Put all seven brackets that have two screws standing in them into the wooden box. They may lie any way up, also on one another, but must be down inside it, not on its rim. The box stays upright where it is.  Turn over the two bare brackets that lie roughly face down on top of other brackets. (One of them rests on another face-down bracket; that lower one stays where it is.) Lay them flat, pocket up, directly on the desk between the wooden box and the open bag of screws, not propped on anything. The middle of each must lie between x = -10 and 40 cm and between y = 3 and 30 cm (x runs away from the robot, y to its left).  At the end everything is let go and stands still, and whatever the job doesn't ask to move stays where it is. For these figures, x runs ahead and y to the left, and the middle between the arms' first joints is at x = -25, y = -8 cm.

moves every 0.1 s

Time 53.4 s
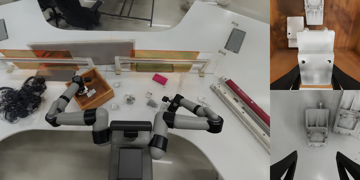C562 R583793359501600500560499580061e603688299 L390778394492600495560501420044e392702314

R499504500 L481556487
R498503500 L491542494
R498502501 L495530499
L498522503
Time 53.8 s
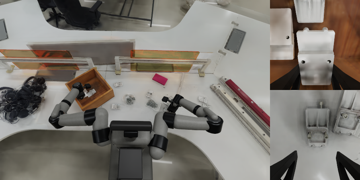C562 R583793359501600500560500580061e603689299 L387795391493600493560499420044e393710314

R499502500 L498520503
L498512502
L498504501
L497499502
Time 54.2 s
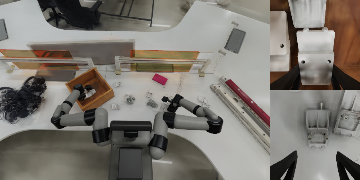C562 R583794359500600500560500580061e603689299 L387799391494600493560498420044e393713315

L496497503
L496497503
L496497503
L497498502
L498498501
